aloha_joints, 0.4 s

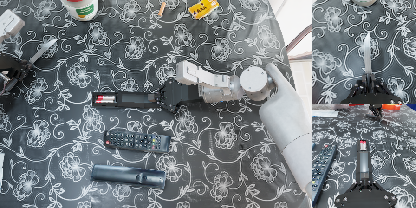R joints 33 31 -51 -60 25 -12 63, 430 -31 27, 1 91 -41, 100 0 2, 0. L joints -69 55 102 -72 -68 23 -19, 522 303 14, 42 -32 -85, -61 -79 0, 12. Camera 152 -10 878, 29 -3 -96, -1 -100 3
[-1.206, 0.964, 1.773, -1.252, -1.193, 0.407, -0.336, 0.16, 0.580, 0.538, -0.889, -1.043, 0.440, -0.203, 1.095, 0.00]

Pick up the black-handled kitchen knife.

[-1.380, 0.990, 1.799, -1.312, -1.060, 0.552, -0.536, 0.00, 0.576, 0.541, -0.900, -1.036, 0.426, -0.193, 1.092, 0.00]
